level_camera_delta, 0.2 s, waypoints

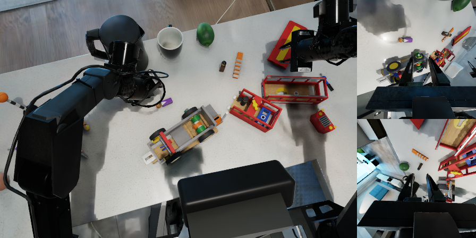R 298 612 359, -29 88 38, 2 40 -92, 30. L -67 663 271, 41 86 29, 72 -50 47, 34. Camera 816, 0 96 27, 100 0 0

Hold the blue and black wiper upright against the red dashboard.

R528515497493511503499 L500500500500500500501
